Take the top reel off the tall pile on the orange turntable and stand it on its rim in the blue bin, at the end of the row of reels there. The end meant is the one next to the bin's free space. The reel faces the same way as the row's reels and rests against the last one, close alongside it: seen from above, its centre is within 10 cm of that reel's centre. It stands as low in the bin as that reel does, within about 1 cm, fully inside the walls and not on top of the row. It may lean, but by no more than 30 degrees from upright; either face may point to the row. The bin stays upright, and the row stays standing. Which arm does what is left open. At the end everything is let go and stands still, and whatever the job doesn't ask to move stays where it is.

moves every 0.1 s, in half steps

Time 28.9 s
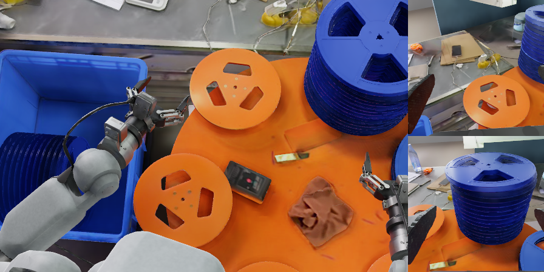C567 R609794369506527596600503493101e582804215 L485794416546528584588498452101e379802300

L506506500497502497500e503502501
L524524502490504491500e512508508
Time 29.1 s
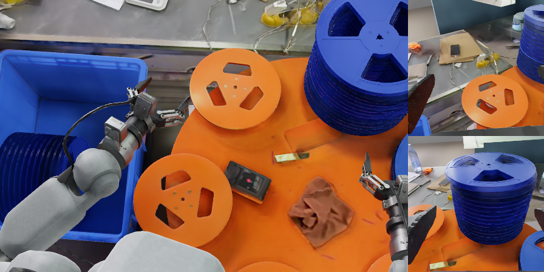C567 R609794369506527596600503493101e582804215 L486795416547529583587496452101e379803300

L551546505480508482500e521516518
L581566504471514473500e534522528
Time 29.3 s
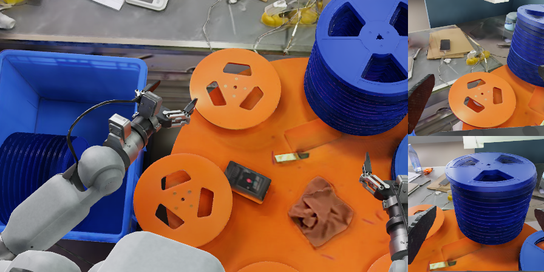C567 R609794369506527596600503493101e582804215 L493800416553531579585485449101e382804302

L602574505463518465500e543526535
L618574503459518458500e553526544
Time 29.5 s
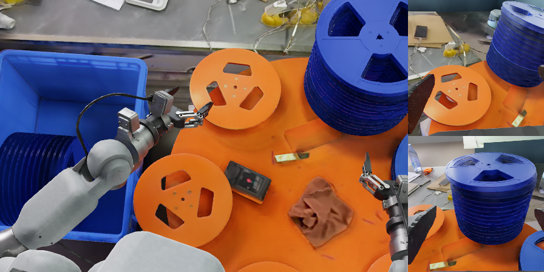C567 R609794369506527596600503493101e582804215 L504807415563533570577465447101e387807306

L633564502457518452500e562526552
L644552502453518449500e570524557
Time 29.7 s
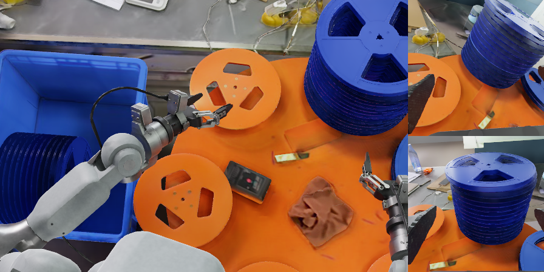C567 R609794369506527596600503493101e582804215 L518813415574531560565443449101e393809311

L646538508453516447500e576518566
L643524513454512447500e579510569
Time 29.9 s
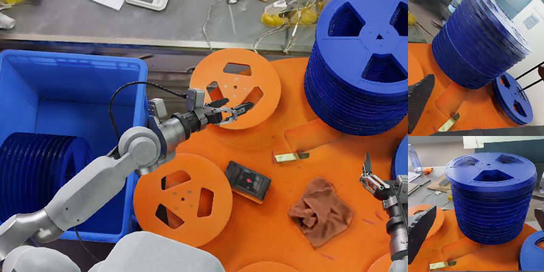C567 R609794369506527596600503493101e582804215 L533815415583524551549423458101e401811318

L635516520456510450500e582504570
L624508529458506456500e583496569
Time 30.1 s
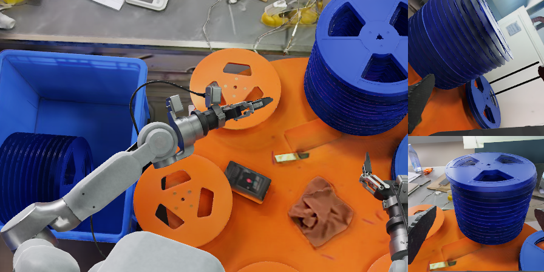C567 R609794369506527596600503493101e582804215 L547815417588516545532410470101e409811324

L608500543462500461500e581488568
L592498547468496465500e574484562
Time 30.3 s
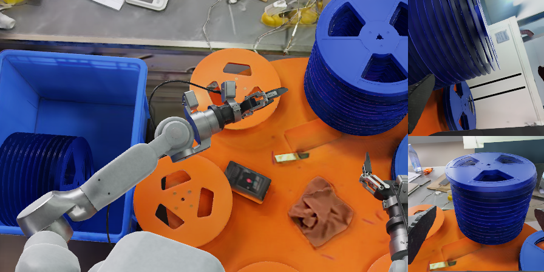C567 R609794369506527596600503493101e582804215 L557814421590509543518403483101e416810331

L576502551472494472500e568480556
L561504550477494479500e561478548
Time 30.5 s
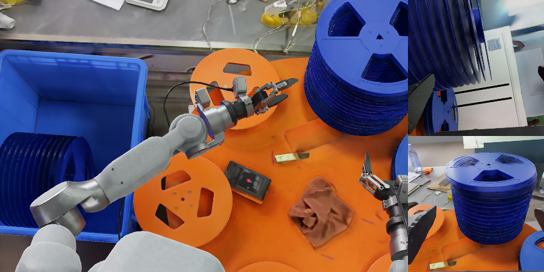C567 R609794369506527596600503493101e582804215 L564814426589504545508401493101e423808336

L545502547484494485500e549478539
L531502538488494490500e536482529
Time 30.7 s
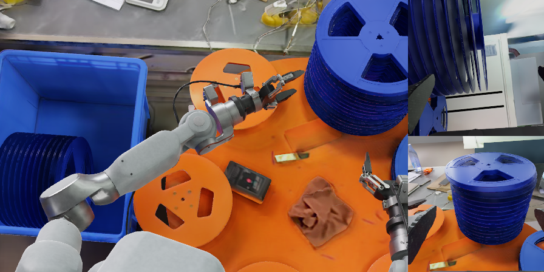C567 R609794369506527596600503493101e582804215 L568814431588501547502400499101e427807339

L517504523493496494500e521490518
L507502508e509496507
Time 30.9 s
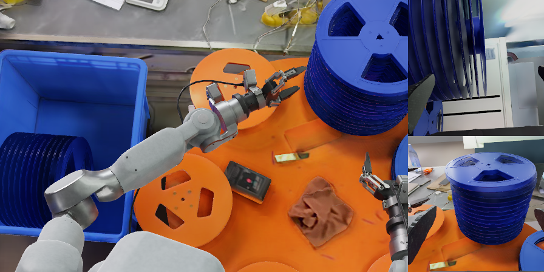C567 R609794369506527596600503493101e582804215 L570814432588501547501400500101e429806341

L501504502
hold
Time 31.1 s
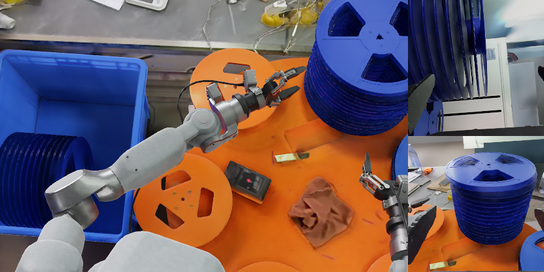C567 R609794369506527596600503493101e582804215 L570814432588501548501400500101e429806341

hold
hold
L516500513500500500460
